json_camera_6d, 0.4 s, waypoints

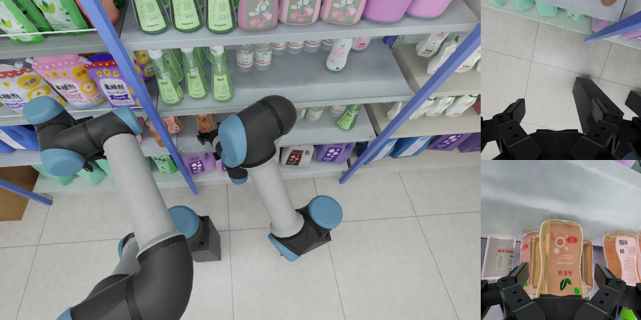R -147 -151 1137, -41 -50 76, -88 42 -20, 84. L -461 18 820, 2 47 88, 95 -29 13, 85. Camera 1029, -2 -45 -89
{"right": {"position": [-0.147, -0.151, 1.137], "rotation": [0.221, 0.758, 0.613, -0.884, 0.421, -0.203], "gripper": 0.084}, "left": {"position": [-0.461, 0.018, 0.820], "rotation": [-0.313, -0.833, 0.457, 0.950, -0.285, 0.130], "gripper": 0.085}}

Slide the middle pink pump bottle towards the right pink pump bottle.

{"right": {"position": [-0.179, -0.206, 1.167], "rotation": [0.194, 0.720, 0.666, -0.884, 0.422, -0.198], "gripper": 0.084}, "left": {"position": [-0.461, 0.018, 0.820], "rotation": [-0.313, -0.833, 0.456, 0.949, -0.285, 0.131], "gripper": 0.085}}
